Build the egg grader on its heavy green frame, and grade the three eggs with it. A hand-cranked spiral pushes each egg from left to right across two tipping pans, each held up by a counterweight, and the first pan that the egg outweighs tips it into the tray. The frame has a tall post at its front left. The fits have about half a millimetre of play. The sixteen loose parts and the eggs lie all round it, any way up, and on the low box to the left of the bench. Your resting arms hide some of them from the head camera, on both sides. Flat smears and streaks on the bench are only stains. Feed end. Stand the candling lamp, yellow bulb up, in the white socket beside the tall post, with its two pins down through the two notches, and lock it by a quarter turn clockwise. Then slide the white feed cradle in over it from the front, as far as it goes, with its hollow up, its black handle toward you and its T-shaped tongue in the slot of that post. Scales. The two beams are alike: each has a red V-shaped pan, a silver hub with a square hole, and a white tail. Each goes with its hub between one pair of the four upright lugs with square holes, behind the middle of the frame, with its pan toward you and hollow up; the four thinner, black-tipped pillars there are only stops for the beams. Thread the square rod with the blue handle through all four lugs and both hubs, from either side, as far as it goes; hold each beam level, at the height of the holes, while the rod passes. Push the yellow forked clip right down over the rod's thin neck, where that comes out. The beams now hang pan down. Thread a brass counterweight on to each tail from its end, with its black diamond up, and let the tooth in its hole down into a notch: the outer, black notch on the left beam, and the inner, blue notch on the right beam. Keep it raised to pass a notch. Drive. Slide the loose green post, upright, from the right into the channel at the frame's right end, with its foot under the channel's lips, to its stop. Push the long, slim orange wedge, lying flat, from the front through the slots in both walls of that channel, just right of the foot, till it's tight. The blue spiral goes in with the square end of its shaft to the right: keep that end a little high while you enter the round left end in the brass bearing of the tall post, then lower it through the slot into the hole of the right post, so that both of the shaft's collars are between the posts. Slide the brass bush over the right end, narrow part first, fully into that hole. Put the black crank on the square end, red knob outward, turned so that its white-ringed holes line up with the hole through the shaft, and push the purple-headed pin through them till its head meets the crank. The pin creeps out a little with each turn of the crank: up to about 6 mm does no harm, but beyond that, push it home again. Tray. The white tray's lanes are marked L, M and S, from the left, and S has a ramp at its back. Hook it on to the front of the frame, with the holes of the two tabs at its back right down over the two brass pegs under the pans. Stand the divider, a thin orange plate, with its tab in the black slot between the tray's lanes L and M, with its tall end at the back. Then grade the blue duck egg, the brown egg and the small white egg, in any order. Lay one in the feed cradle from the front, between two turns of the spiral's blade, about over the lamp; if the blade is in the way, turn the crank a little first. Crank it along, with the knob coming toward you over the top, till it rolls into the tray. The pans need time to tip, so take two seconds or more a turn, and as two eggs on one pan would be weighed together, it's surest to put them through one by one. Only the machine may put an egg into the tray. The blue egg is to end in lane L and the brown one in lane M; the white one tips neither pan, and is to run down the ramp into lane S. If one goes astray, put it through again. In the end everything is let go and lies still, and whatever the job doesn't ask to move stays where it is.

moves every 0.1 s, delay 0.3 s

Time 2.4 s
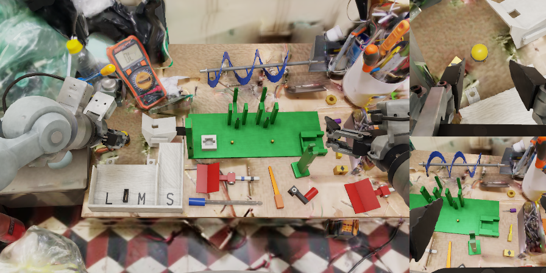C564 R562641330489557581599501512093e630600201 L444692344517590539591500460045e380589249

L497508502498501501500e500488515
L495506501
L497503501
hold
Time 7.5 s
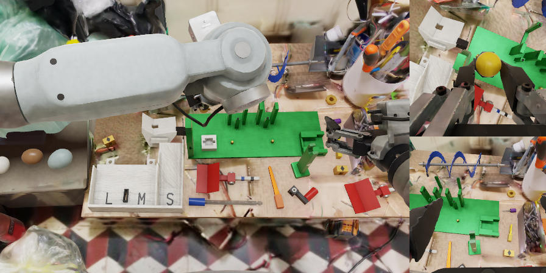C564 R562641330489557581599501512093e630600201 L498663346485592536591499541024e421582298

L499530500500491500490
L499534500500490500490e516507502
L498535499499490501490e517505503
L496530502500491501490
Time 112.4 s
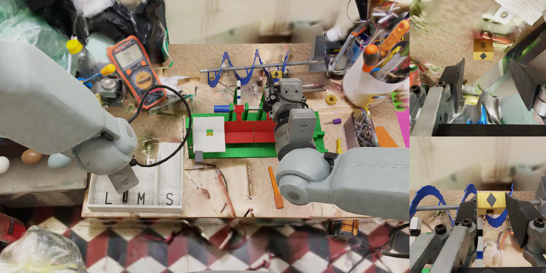C564 R538674378497527596600500503027e607601276 L437697342476587543413500451046e426546306

R495502506
R495504505502500501490
R496503505e493510496
R497502504e496509494
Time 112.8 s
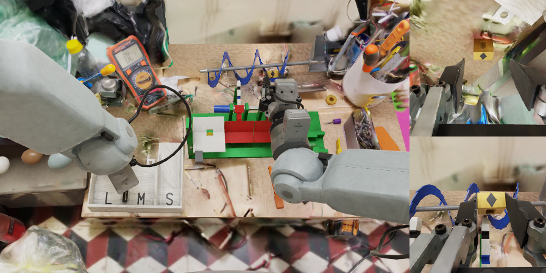C564 R537677380498526597600500503027e605604275 L437697342476587543413500451046e426546306

R499500502
R498498502
R498497502
R498497501
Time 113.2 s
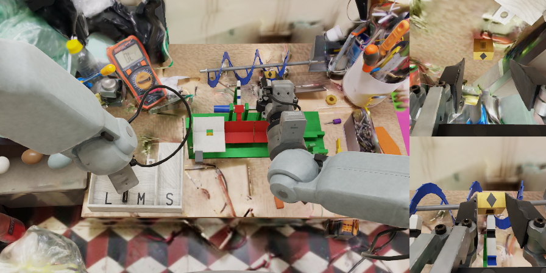C564 R536678381498525597600500502027e603607274 L437697342476587543413500451046e426546306

R498497501
R498497501
R499497501
R499497501
R499498501
R500498502
R500498502
R500498501
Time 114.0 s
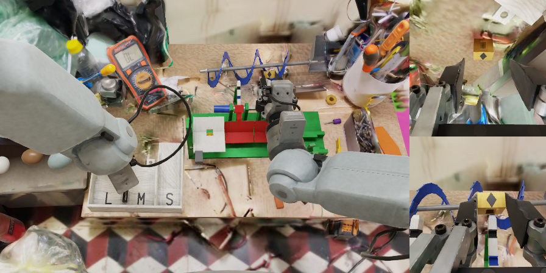C564 R536678381497525597600500503027e603607274 L437697342476587543413500451046e426546306

R499498501
R499498501
R500498501
R500498501
R499498501
R499498501
R500498501
R500498501
R499498501
R499498501
R499498501
R500498501
R500498501
R500500498
R500501496502500500490
R501501496
R501502497
R500500498
R500500497e501506492
R500500496e502507491
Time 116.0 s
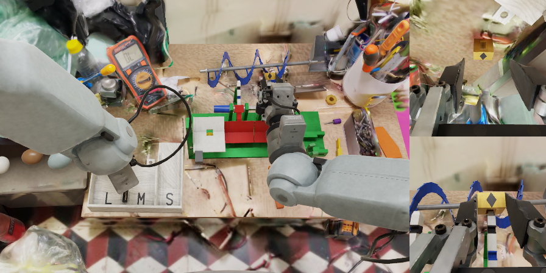C564 R536678380497523597600500503027e603608273 L437697342476587543413500451046e426546306

R501501496
R500500497
R500501497
R500502495
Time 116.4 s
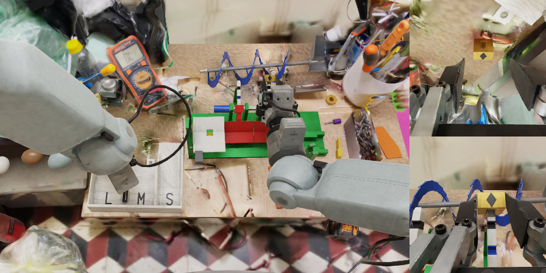C564 R536679378497523597600500503027e603609271 L437697342476587543413500451046e426546306

R500503494
R500504493e501506491
R500504494e501507491
R501504494
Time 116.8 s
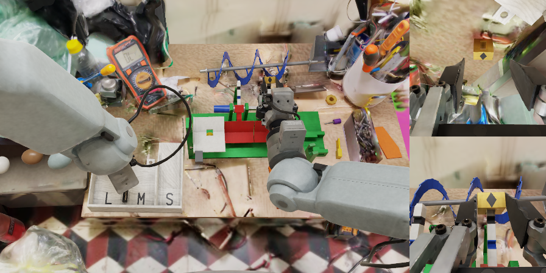C564 R536679377497523597600500503027e604610270 L437697342476587543413500451046e426546306

R500503495
R500502495
R500503494
R500503494
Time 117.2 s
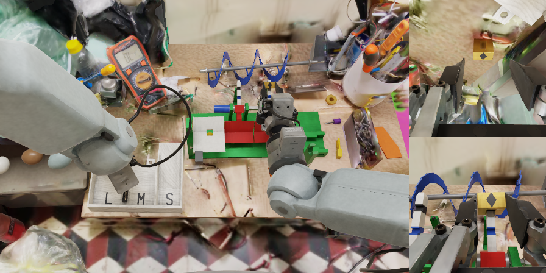C564 R536681374497523597600500503027e604612268 L437697342476587543413500451046e426546306

R500503494e501506491
R500503494e501507490
R501504494
R500503495
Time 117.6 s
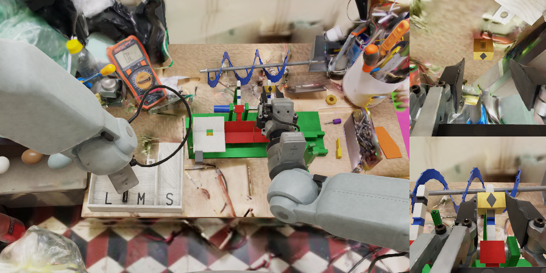C564 R536682372497523597600500503027e604613266 L437697342476587543413500451046e426546306

R500501498
hold
hold
hold
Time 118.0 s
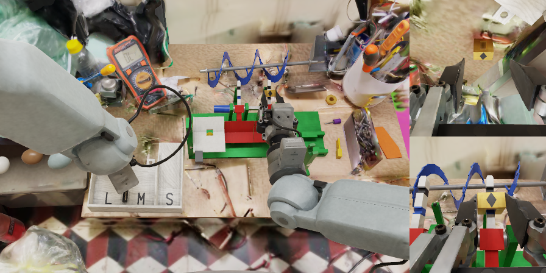C564 R536684370497523597600500503027e604614264 L437697342476587543413500451046e426546306

R500502500497500500490
R500505500494500500490
R500502501496500500490
R500499501
hold
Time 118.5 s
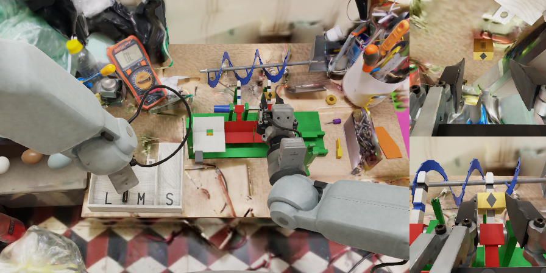C564 R536686370498528596600500503027e604614264 L437697342476587543413500451046e426546306

R500500499
R500500498
R500501498
R500501498
R500501498
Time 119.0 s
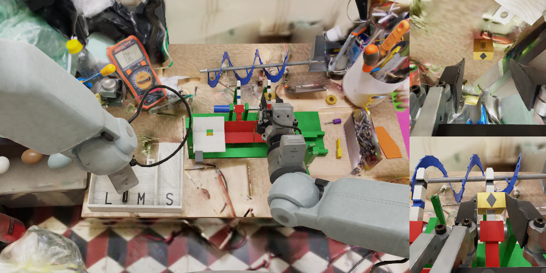C564 R536685370498528596600500503027e605613264 L437697342476587543413500451046e426546306

R501501499500500500514
R500501499500500500510
R500501499500500500508
hold
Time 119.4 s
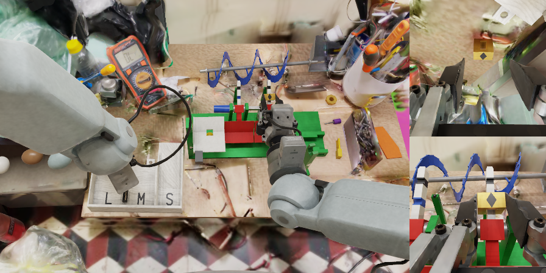C564 R536685369498528596600500502027e605614264 L437697342476587543413500451046e426546306

hold
hold
hold
hold
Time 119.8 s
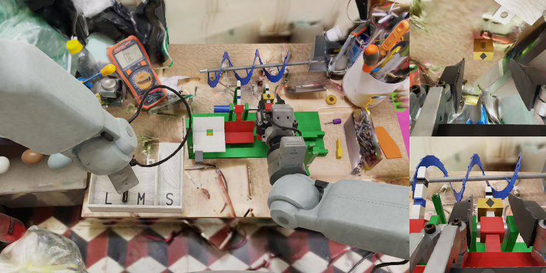C564 R536685369498528596600500503036e605614264 L437697342476587543413500451046e426546306

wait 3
L498508504
L497514508
L498512507
L499509507
L500509506
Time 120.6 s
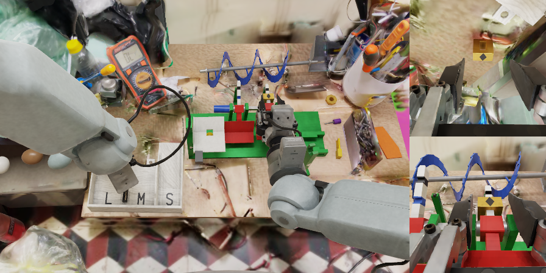C564 R536686369498528596600500503036e605614264 L436700343476587543413500451046e426548306

L499509505
L501506504
L501505503
L501506504
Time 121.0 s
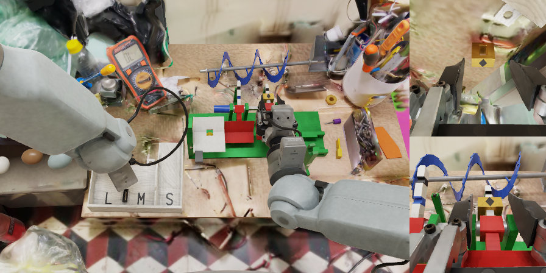C564 R536686369498528596600500503036e605614264 L435704345476587543413500451046e427552306

L500507504
L500507504e495508498
L501504502e495506498
L500502500500500500460
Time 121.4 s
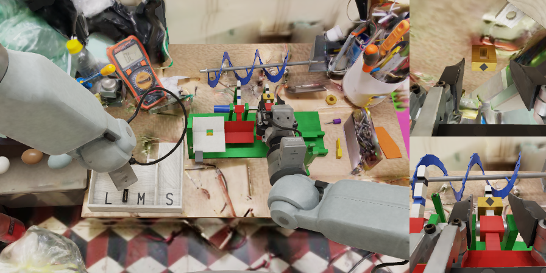C564 R536686369498528596600500503036e605614264 L434706346476587543413500451046e427554306

L501500501500500500460
L501500500500500500463
L501500500500500500474
L501500500500500500474
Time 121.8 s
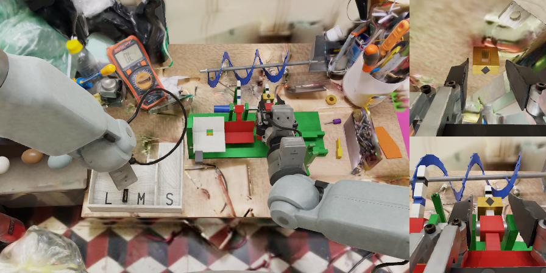C564 R536686369498528596600500503036e605614264 L434707347476587543413500451026e426555306

L501500500500500500474
R501496487 L505488501
R501492473 L509475503501501500490
R501488468499501500486 L520471508504503500490
R501485471498501500486 L526476508505505501490
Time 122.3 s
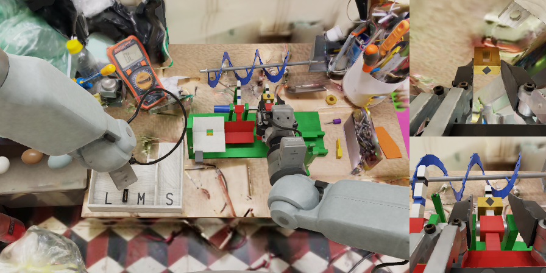C564 R536685368498528596600500502036e606613263 L434706347476587543413500451027e427554306

R501483476498501500489 L530480506505506501490
R506476468497502500500 L536474512506506501490
R509469459497503500500e523493476 L543469515507507502490e514489503
R511472461497503501500e522494473 L542472515508507502490e484507496
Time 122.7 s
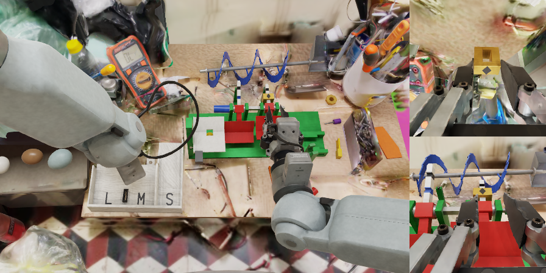C564 R538680356501530596600499500023e612612258 L443695351477583550410502456027e429548307

R512479467497503501500 L535479510506506501490
R514480473498503500500 L528484506504503500490e481516494
R508487482 L523487506503503499490e490510496
R513494483498501500500e512496479 L522492505503503499490
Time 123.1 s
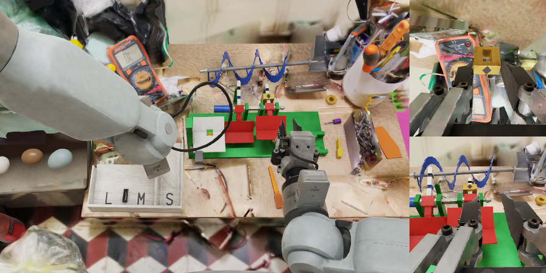C564 R543671343505533594600499495022e619609252 L457685357479577560406502465027e429548307

R522496480497502500500e516493472 L527492507504504501490
R529497477497503500500 L536489512506506501490e508516502
R517496486 L522492509504503501490e499516499
R518497486499502500500 L521498508503503501490
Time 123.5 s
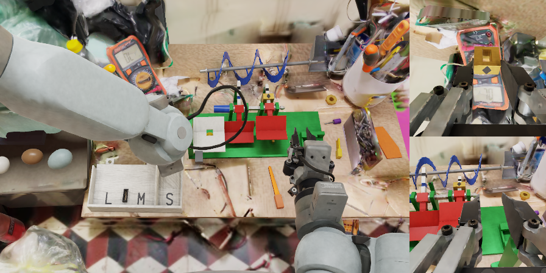C564 R550667333509537593600498492022e624606245 L468680360482573566404503471027e426554306

R524498482498502500500e514488478 L528498512505504501490
R531499477497503499500e517484473 L536497515506505501490
R520499486 L521498509504503501490e503520499
R518505491499502500500 L520499509504503501490e499523497
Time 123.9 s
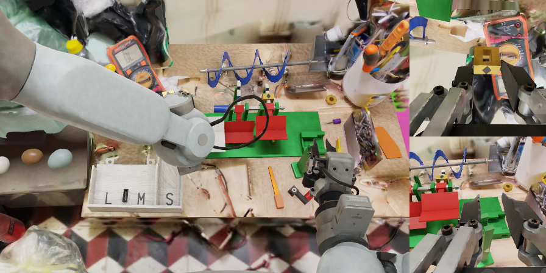C564 R559667327511539591599498489022e630602238 L479677364486568572403504477027e429559307

R524512491498503500500 L524502510504503501490
R528516489497504499500 L531500512504504501490
R519523497497503499500e499504488 L528498513505503501490e512520499
R513531505497503499500e493514491 L526499513505503501490e508524496
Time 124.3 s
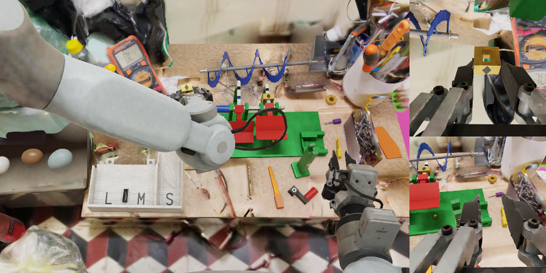C564 R566668322514541590599498486022e633598232 L488677367488564576402503482027e433565307

R511527507498503499500 L521502508503502500490
R508526509498503499500 L522500510504503501490
R507530511498503499500 L525499512505504502490e511520496
R506530513499502499500 L526500511504504502490e508525493
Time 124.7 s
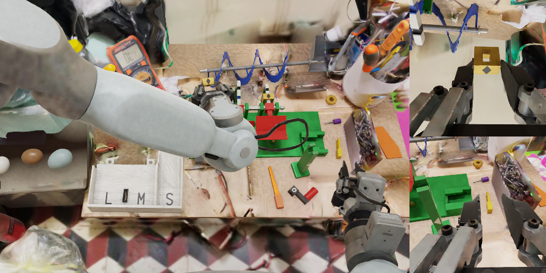C564 R574679321519545587598496481022e633600229 L501677372492558581401503488027e440574307

R507527513499502499500 L521503509503502501490
R507524512498503499500e488515499 L521500510504503500490
R505520511e489513498 L518501509504503501490e505519493
R504514506 L509502506502502501490e497521491
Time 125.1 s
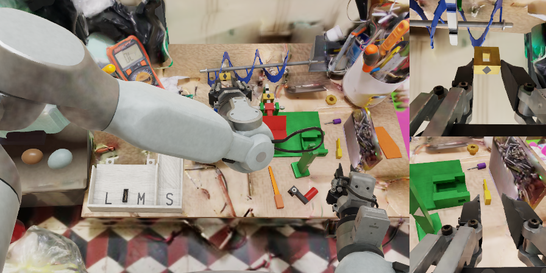C564 R576691324522548585597494478022e629605230 L511677376495553585400501493027e444581305

R504512503 L503507502501500500490
R503510504499501500500 L501505504502501500490
R503510505 L504506502e496518491
R501506505 L502505501502501501490e493521489
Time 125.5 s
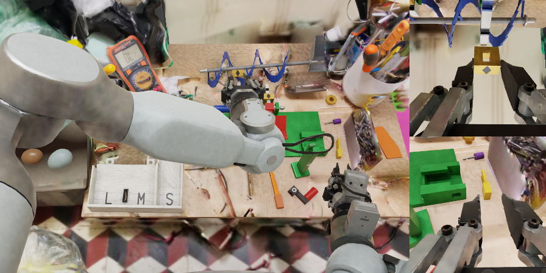C564 R577698327524548584597493476022e625609230 L516678378498550587400501497027e446587303

R502505505500501500500 L498504500
R501505505 L498501501
R501505505 L498499502e492511492
R502506505500501500500 L499499501e491515490
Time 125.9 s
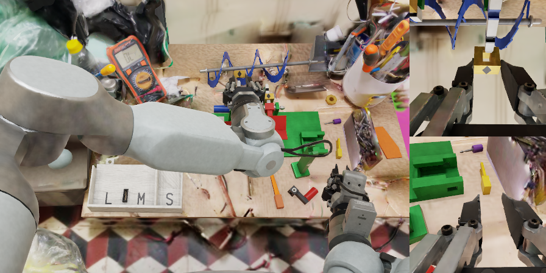C564 R578701328525550583597493475022e624611231 L518680378499548588400500499027e445593300

R502504504 L497502500
R500500504
R500499502 L499499501
R500499502
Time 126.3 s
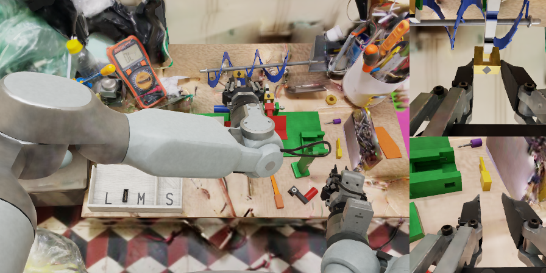C564 R579704329526550583596493474022e623612231 L517680378499548588400500498027e444596298

R500499502
R500499502
R500499502
R500499502
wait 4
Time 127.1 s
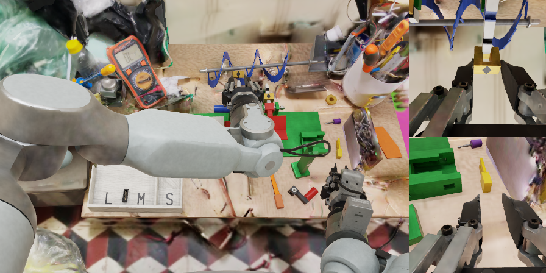C564 R579704330526550583596493474022e622612232 L517680379499548588400500498027e443596298

L501502498499500500490
L502504496498501500490
L501503495
L501502496e494511492
L501502496e494514490
L499503495
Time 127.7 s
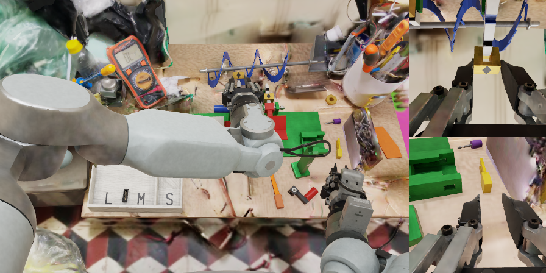C564 R579704330526550583596493474022e622612232 L517680378499549587400500499027e443597297

L500502496
L501501497
L501502495
L501503494e497510492
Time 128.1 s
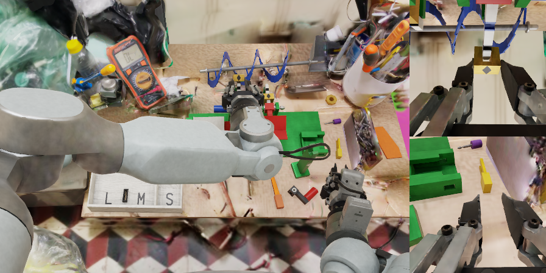C564 R579704330526550583596493474022e622612232 L517681377499549587400500499027e441600295

L501505493e496512490
L499507492
L500505494
L500502497
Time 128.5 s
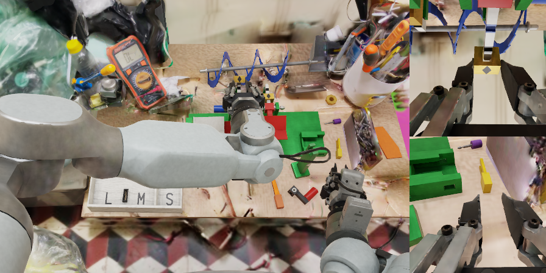C564 R579704330526550583596493474022e622612232 L517682375499549587400500499027e441602293

L500501498
hold
hold
hold
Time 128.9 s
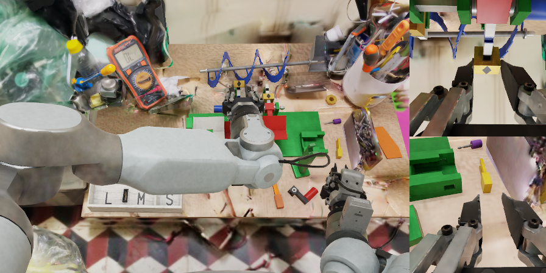C564 R579704330526550583596493474022e622612232 L517683373499549587400500499027e440603292

L500504499498500500490
L500507500496500500490
L500506500496500499490
L499503501
L499502500
L501501499
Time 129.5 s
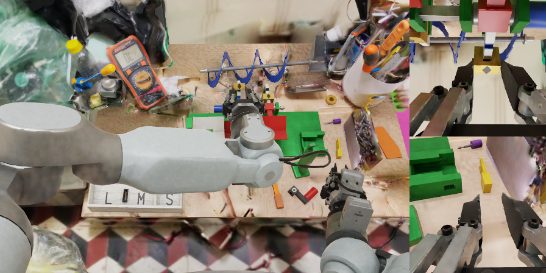C564 R579704330526550583596493474022e622612232 L518685373500553585400501499027e440603292

L501502498
L501502498e499507494
L501502498e498508493
L499502498
L499501499499500500514
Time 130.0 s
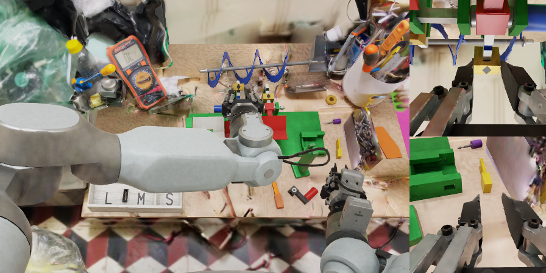C564 R579704330526550583596493474022e622612232 L518685373500553585400501499027e440604292

L500501499499500500510
L500501499500500500508
hold
hold
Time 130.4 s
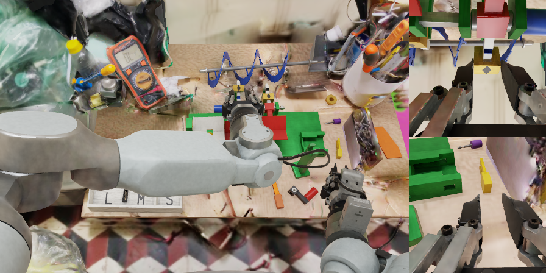C564 R579704330526550583596493474022e622612232 L517685372500553585400501499030e439606290

hold
hold
hold
hold
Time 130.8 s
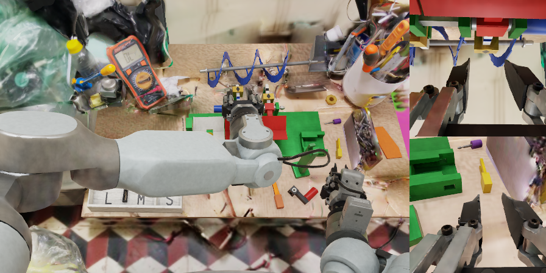C564 R579704330526550583596493474022e622613232 L517685372500553585400501499035e439606290

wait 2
R502504507
R503508513500501499500
R505506512
R504506509
R504506508
R503505509
R503503506
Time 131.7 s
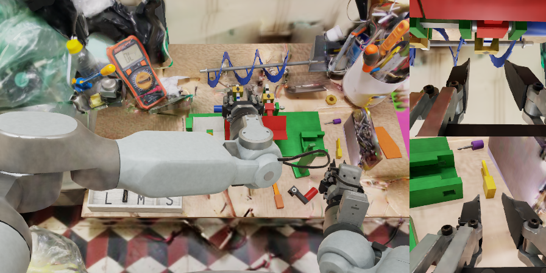C564 R580706334527549583596493473022e620614234 L517685372500553585400501499035e439606290

R503503505
R503504505
R503504507
R503504507
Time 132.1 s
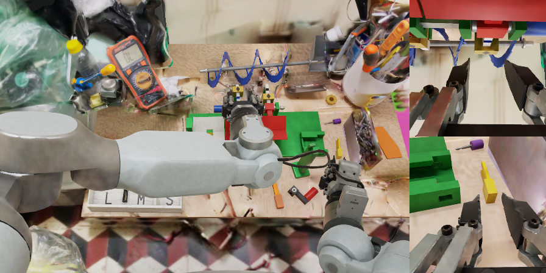C564 R581708336527549583596493473022e619615235 L517685372500553585400501499035e439606290

R502502504
R501501501499500500478
R501501500499500500478
R501499501500500500486
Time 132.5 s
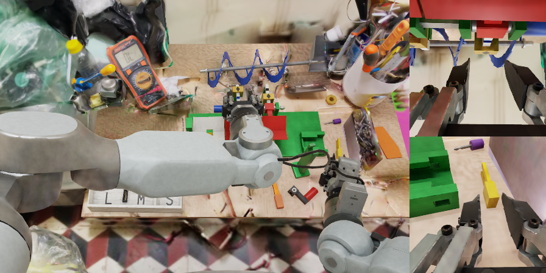C564 R581709339527549583596493473022e619615236 L517685372500553585400501499035e439606290

R501499500500500500491
R501500500500500500491
R501500500500500499491
hold
